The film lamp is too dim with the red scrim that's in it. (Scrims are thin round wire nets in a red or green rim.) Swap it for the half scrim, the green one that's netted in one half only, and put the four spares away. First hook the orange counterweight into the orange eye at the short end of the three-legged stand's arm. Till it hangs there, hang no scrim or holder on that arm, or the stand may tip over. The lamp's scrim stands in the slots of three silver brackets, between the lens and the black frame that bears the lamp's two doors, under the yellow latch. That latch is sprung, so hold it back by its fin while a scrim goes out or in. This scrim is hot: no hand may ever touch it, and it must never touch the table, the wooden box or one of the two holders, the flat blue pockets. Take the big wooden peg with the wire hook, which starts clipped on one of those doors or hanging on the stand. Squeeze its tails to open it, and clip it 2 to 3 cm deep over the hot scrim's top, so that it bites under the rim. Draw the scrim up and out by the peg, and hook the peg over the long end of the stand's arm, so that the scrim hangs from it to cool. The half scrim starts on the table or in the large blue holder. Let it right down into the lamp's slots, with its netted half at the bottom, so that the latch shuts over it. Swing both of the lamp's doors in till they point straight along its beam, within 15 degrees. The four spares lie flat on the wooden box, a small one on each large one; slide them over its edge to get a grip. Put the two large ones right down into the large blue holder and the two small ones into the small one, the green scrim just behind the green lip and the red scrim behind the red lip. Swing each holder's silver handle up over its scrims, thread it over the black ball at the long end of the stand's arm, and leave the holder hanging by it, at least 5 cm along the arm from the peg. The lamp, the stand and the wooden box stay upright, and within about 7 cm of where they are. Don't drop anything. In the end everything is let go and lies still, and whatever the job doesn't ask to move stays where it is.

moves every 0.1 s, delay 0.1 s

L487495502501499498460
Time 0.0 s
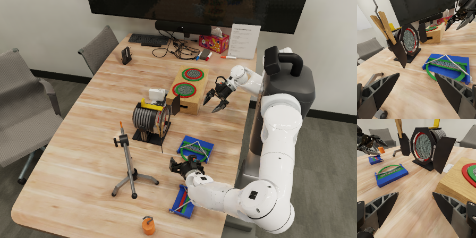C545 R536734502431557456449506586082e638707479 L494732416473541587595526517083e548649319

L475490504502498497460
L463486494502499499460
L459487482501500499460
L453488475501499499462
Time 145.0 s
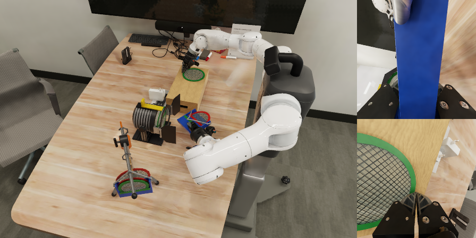C545 R501731590459591498409459495000e593657548 L505730468460527588534593486020e511658359

R522503492
R523504492
R522504493
R514505495
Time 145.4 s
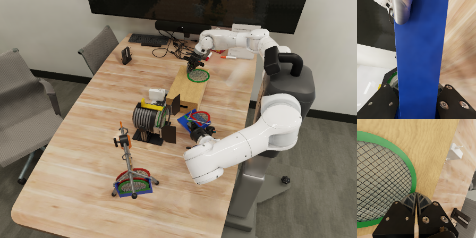C545 R510730588458591498409458495000e602654550 L505730468460527588534593486020e511658359

R506504497
R502503498
R502503498
R502503499
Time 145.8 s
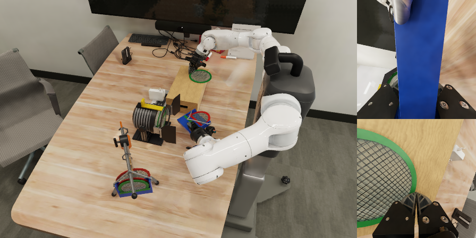C545 R512731587459591498409459495000e605653550 L505730468460527588534593486020e511658359

R502503499
R502503499
R502503499
R500491500
R498479501
R511472498499502503528
R527472495498503506528
R543474491497504506519
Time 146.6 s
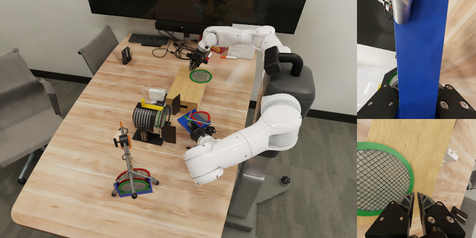C545 R516723586457590497410457497017e611649549 L505730468460527588534593486020e511658359

R547473486496504507500
R553474484497502508500
R554476481496501510500
R556481478495500514500e547455465
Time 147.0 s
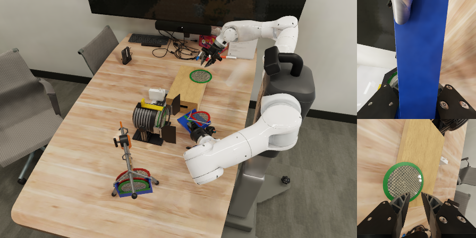C545 R536712581446584495416446504027e634635543 L505730468460527588534593486020e511658359

R556485477495498517500e542461462
R552499479496497521500
R542507481496497527500
R523520487497497531500
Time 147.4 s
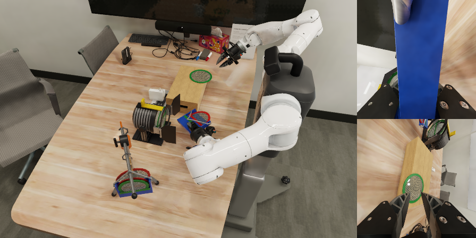C545 R557707572424564488435424504027e650625530 L505730468460527588534593487020e511658359

R508528498499499532500
R491536504500499531500
R485539509500500527500e444542544
R488526508502499517500e447523536
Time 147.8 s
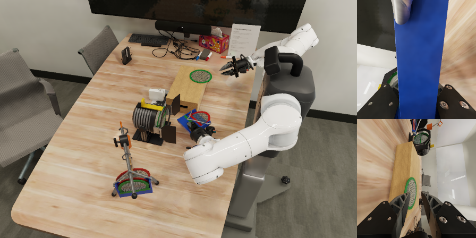C545 R559718570404525486474404505027e648642534 L505730468460527588534593487020e511658359

R490523510504499512500e404513541
R484523513504503511500
R490523503502498506500e454527510
R489520503500499507500e489537497
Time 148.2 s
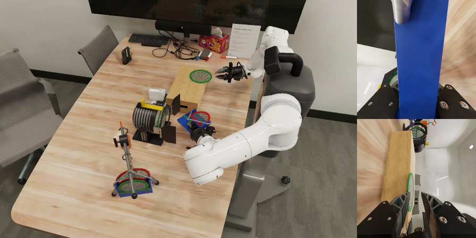C545 R553725574401508487492400501027e621650548 L505730468460527588534593487020e511658359

R481516507500500509500e496544493
R480514507500501508500e498537493
R484510508500503505500e501526494
R493504506501502501472
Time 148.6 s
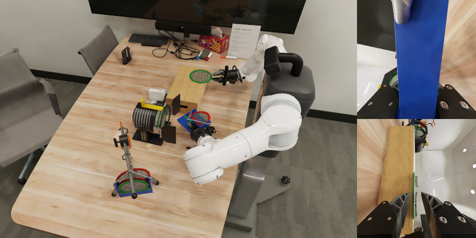C545 R546730575401501486499400501027e617660547 L505730468460527588534593487020e511658359

R498499503501500500472
R500499502500500500486
hold
hold
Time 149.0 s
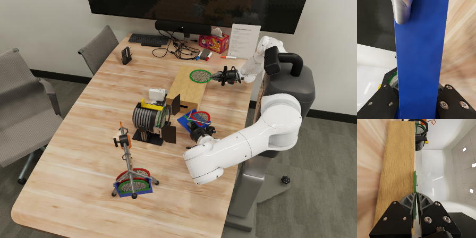C545 R545730576401500486500400500004e618661547 L505730468460527588534593487020e511658359

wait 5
R502487496500499499497
R505473492500498498497
R502463474499493494497
R498461457497488489497
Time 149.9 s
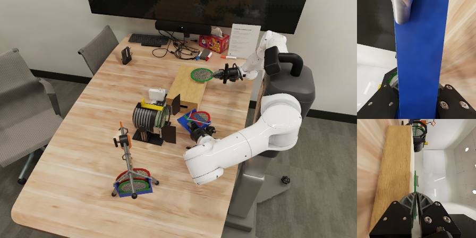C545 R547725573402506484494400500004e621652547 L505730468460527588534593487020e511658359

R498461449494486489497
R500465446493485491497
R503472443492484493497
R505476442491483495497
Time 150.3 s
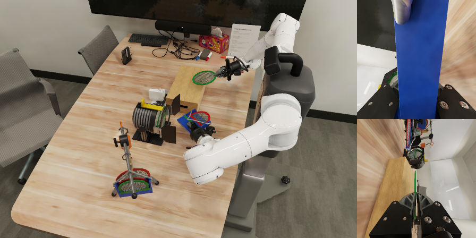C545 R548712553410521463476403506004e628631545 L505730468460527588534593487020e511658359

R508484441491483497497
R511490442491484498497e496490499
R511494443492486499497e494493500
R510496444494487499497
